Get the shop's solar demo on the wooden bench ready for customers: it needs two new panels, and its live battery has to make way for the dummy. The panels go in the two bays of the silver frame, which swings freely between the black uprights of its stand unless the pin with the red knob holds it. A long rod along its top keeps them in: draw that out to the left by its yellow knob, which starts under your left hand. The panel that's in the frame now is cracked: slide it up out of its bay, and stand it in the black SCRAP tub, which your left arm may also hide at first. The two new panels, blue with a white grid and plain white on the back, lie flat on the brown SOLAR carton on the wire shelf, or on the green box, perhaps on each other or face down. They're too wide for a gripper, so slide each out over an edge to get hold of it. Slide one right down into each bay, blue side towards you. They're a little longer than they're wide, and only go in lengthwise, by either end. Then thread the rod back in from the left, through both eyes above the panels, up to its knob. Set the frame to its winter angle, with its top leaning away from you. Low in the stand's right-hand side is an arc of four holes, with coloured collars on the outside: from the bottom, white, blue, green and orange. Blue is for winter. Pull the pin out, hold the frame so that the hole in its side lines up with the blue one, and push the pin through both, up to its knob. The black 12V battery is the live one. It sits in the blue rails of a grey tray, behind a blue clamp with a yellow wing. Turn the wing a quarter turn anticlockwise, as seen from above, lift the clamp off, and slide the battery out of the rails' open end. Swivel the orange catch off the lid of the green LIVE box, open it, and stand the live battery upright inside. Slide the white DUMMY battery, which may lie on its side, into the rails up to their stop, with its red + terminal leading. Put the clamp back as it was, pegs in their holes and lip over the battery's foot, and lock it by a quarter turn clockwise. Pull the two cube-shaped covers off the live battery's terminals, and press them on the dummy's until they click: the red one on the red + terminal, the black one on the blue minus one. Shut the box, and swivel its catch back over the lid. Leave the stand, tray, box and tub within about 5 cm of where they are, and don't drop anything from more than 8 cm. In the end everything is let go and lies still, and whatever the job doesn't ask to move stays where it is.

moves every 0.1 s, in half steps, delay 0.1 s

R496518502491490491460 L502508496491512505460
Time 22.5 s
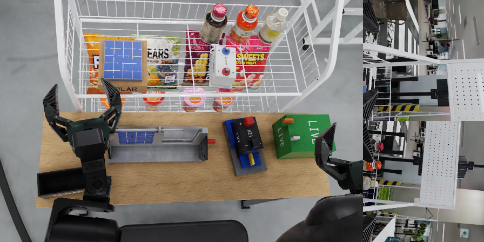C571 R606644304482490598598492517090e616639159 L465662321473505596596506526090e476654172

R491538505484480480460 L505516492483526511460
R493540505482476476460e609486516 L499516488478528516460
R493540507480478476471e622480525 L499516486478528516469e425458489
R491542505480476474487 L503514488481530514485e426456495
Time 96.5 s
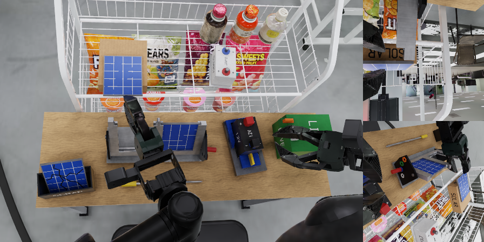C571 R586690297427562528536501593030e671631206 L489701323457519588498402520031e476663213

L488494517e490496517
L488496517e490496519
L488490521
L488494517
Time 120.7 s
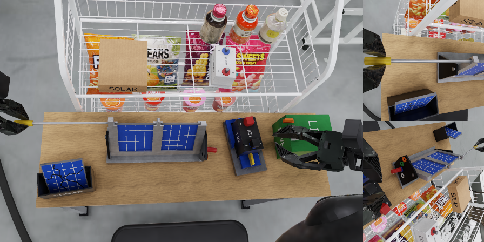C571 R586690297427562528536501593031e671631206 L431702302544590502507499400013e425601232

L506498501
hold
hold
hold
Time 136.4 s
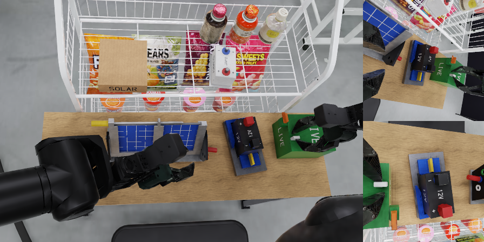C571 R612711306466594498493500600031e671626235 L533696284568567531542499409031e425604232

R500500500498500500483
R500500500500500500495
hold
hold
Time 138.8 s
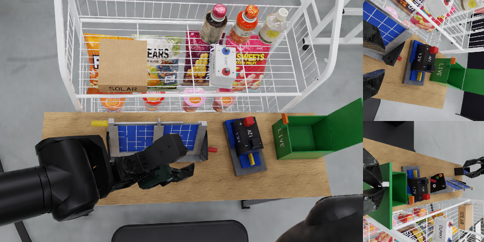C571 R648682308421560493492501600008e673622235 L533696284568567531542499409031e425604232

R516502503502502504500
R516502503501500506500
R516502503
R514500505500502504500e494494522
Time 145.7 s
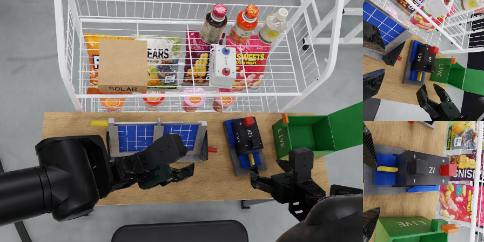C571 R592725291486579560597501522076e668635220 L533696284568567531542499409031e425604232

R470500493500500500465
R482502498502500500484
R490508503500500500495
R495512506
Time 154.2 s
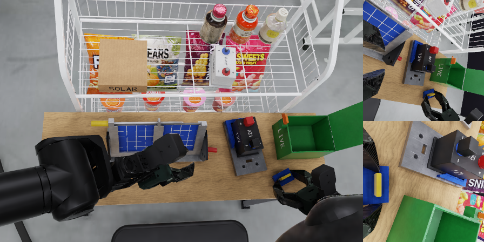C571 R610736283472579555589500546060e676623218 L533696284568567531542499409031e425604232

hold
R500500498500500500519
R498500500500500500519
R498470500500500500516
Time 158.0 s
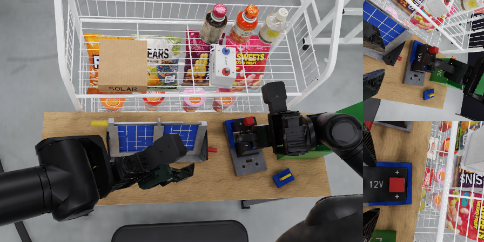C571 R581720311493595530598500522078e647646246 L533696284568567531542499409031e425604232

R500518496
R498518496
R498512496
R498506496
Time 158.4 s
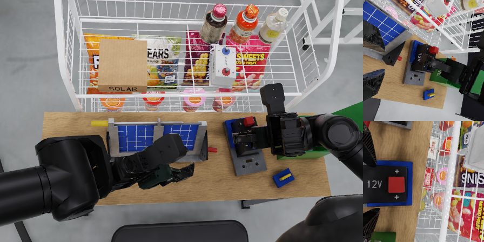C571 R581722311493595530598500522078e646646246 L533696284568567531542499409031e425604232

hold
hold
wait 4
R500500500500500498462
R500500500500500498462
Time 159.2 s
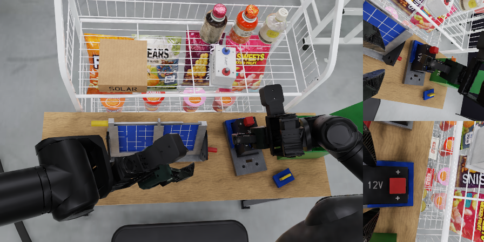C571 R580723311493595530598500522078e646647245 L533696284568567531542499409031e425604232

R500498502500500500469
R500498502500500502481
R506498472500500500481
R511498443502500500481
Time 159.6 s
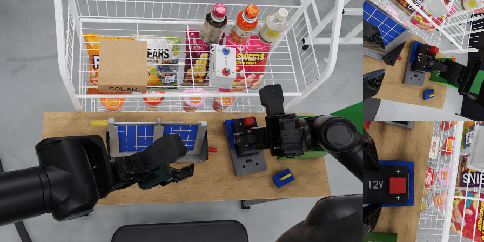C571 R581723311493595530598500522060e646647245 L533696284568567531542499409031e425604232

R513498425
R513498425
R512498437
R509498449
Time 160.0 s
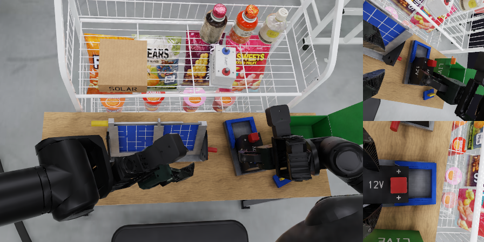C571 R584723297493595531598500521060e653646236 L533696284568567531542499409031e425604232

R505494468
R502492480
R501474488
R501456494
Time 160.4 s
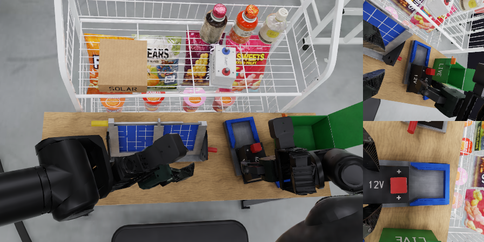C571 R585723291493595530598500522060e656645231 L533696284568567531542499409031e425604232

R506440503500494498490
R514436501498486496490
R525438508494476495490
R533442511493468493490
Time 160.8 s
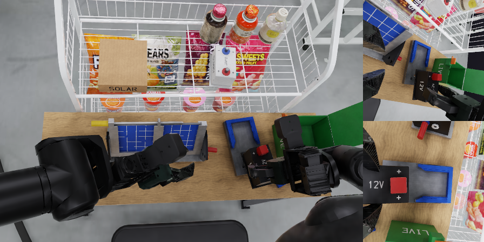C571 R587714287493597524596499529060e660640234 L533696284568567531542499409031e425604232

R541448516493466491490
R541452514491466489490
R539456512491464491490
R541458514493464491490
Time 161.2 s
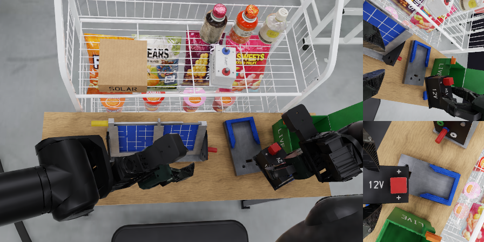C571 R595704286493599514585498553060e663632243 L533696284568567531542499409031e425604232

R545462516493464493490e512444547
R540466520494464495490e510446545
R544470528498464496490
R542476530498462500490
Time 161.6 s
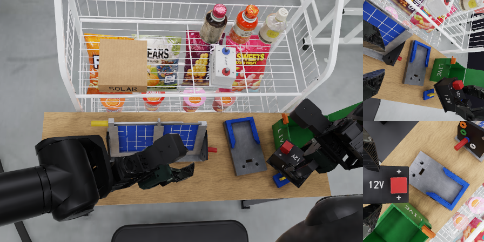C571 R603698288495600505567500574060e665623251 L533696284568567531542499409031e425604232

R539480534500462504490e531422513
R543478538501456506490e542408498
R546482544503450510490e548402480
R550484551505444514490e552404462
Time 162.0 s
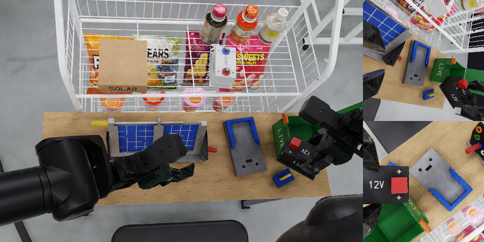C571 R609698291493600502554502584060e668615254 L533696284568567531542499409031e425604232

R553486557507438517490e551416448
R555490555506432519490e545434442
R554496545505434516490e535454445
R553502533503446512490e524474460
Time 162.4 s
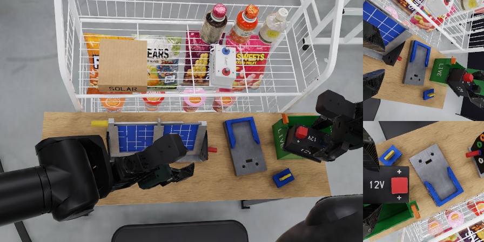C571 R616698302480598503526502597060e676603247 L533696284568567531542499409031e425604232

R546506526503470506490
R516498524504488504490
R508496523504492504490
R508496525505488507490
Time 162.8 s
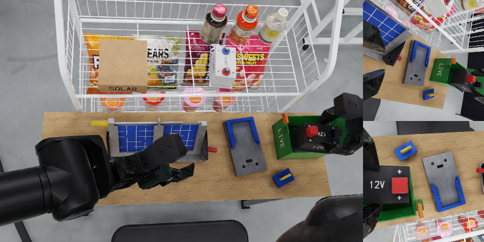C571 R623699305476597498506503600060e678600243 L533696284568567531542499409031e425604232

R512498527506490505490
R512498521504492504490
R509498517504492504490
R506498519504492504490
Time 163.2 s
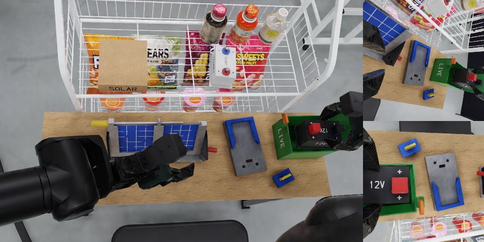C571 R625700308472596497497502600060e678600242 L533696284568567531542499409031e425604232

R506498519504490504490
R503496516504494502490
R499496512
R495494510
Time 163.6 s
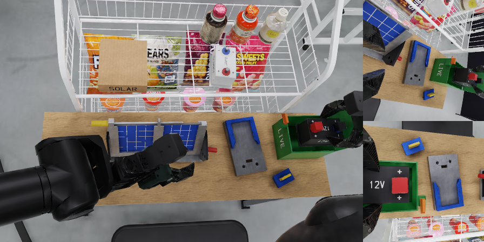C571 R627700310471596497493501600060e678600243 L533696284568567531542499409031e425604232

R495494510
R497494508
R497494508
R497494508
R497494508
R497496506
R498496504
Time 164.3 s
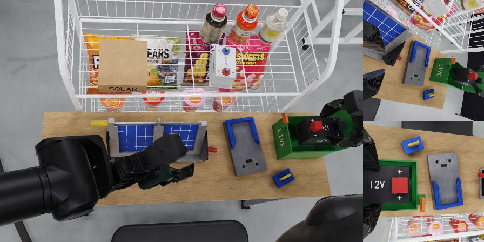C571 R627700310470595497493501600060e678600243 L533696284568567531542499409031e425604232

hold
hold
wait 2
R498530500500500498490
R498560500501500494490
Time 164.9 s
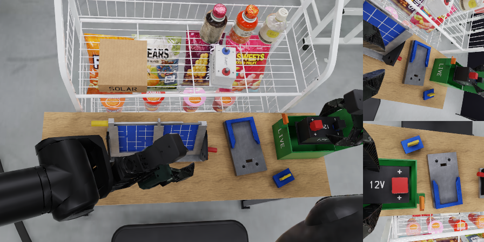C571 R626700311470595498492499600060e678601244 L533696284568567531542499409031e425604232

R501558492497500494490
R505552492497500492490
R504548500501500488490
R501538494499500492490
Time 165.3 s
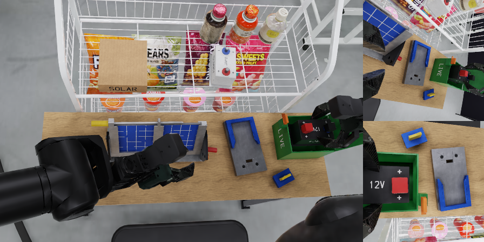C571 R625710312475597499492499600060e675605247 L533696284568567531542499409031e425604232

R499532490499500490490
R500530496499502486490
R495530491499500488490
R493524491499498492490
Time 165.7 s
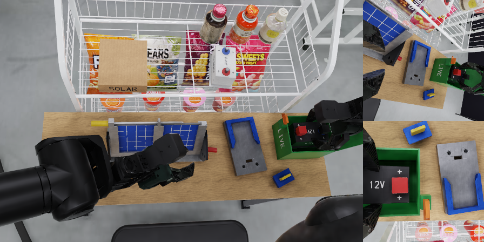C571 R625716312482598499493499600060e673608250 L533696284568567531542499409031e425604232

R501520492499500490490
R501518494499500490490
R497518494499500490490
R497518494501500490490
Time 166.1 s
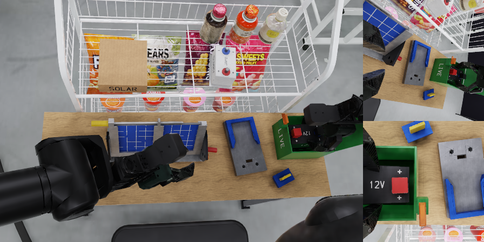C571 R624719312488599499492500600060e671610253 L533696284568567531542499409031e425604232

R499516494501500490490
R501512494499500494490
R501506494
R504504496
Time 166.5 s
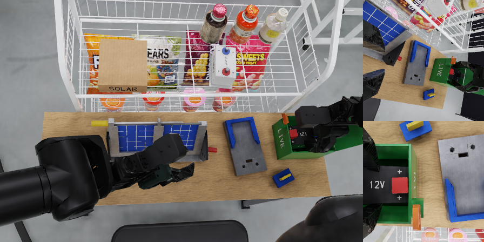C571 R623721311494600500492500600060e668612255 L533696284568567531542499409031e425604232

R506504497
R506504497
R506504497
R504504498
R504502498
hold
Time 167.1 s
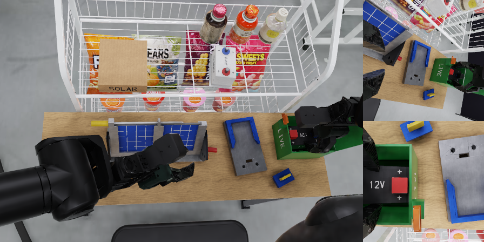C571 R623722311494600499492500600060e668612256 L533696284568567531542499409031e425604232

hold
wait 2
R500500500500500500514
R498498502
hold
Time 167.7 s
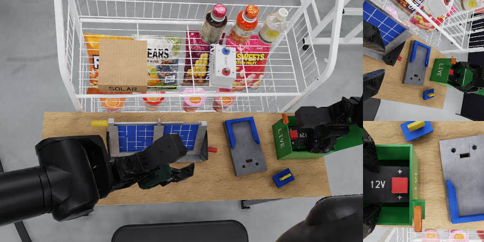C571 R623722311494600500492500600064e668612255 L533696284568567531542499409031e425604232

R498502498500500500495
R498466496500500500492
R498430496500500500493
R491428505502496500500
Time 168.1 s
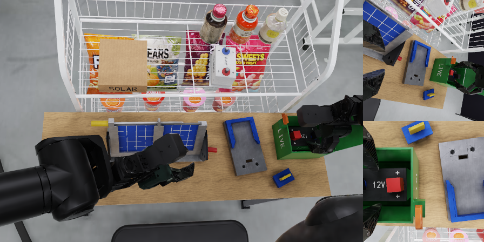C571 R623717311495600499493500600066e669610255 L533696284568567531542499409031e425604232

R485446507502492500500
R477462510502486500500
R470470517502482498500
R454478524502474496500
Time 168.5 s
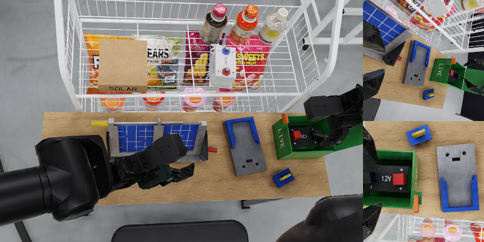C571 R621706314495600501486498599064e671606255 L533696284568567531542499409031e425604232

R443480531505466494500
R443480533505464494500
R445480535505464494500
R470490521502480496500e482510518
